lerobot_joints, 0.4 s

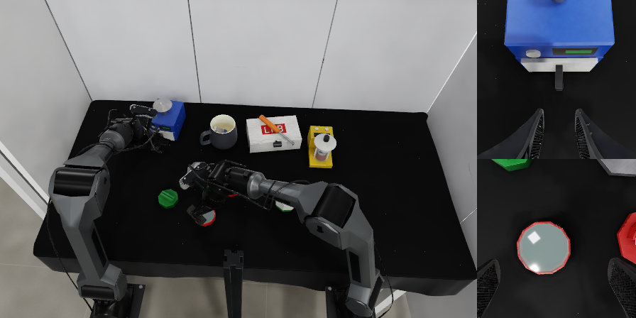R joints 59 112 -85 -6 53 14, 236 73 64, 18 22 -96, 76 -65 -1, 96. L joints -4 104 -72 -5 30 11, 457 265 61, 50 -9 -86, -18 -98 0, 27. Camera -243 -19 961, 58 1 -81, 2 -100 0
{"right_j1.pos": 59.4, "right_j2.pos": 112.1, "right_j3.pos": -85.4, "right_j4.pos": -5.8, "right_j5.pos": 52.6, "right_j6.pos": 13.7, "right_grip.pos": 96, "left_j1.pos": -4.5, "left_j2.pos": 104.5, "left_j3.pos": -72.2, "left_j4.pos": -5.5, "left_j5.pos": 30.5, "left_j6.pos": 10.8, "left_grip.pos": 27}

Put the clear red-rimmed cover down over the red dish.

{"right_j1.pos": 61.4, "right_j2.pos": 111.8, "right_j3.pos": -86.0, "right_j4.pos": -6.0, "right_j5.pos": 53.8, "right_j6.pos": 13.7, "right_grip.pos": 98, "left_j1.pos": -4.5, "left_j2.pos": 104.5, "left_j3.pos": -72.2, "left_j4.pos": -5.5, "left_j5.pos": 30.5, "left_j6.pos": 10.8, "left_grip.pos": 26}
